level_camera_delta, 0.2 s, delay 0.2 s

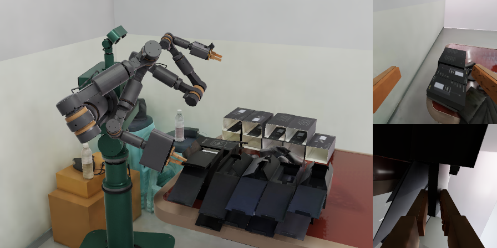R -15 682 1460, 92 35 -20, 36 -93 5, 10. L 167 433 2172, 93 35 -11, -12 1 -99, 72. Camera 855, 0 34 94, 100 0 0

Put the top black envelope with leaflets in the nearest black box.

R500497511499499505512 L500498498500500500499
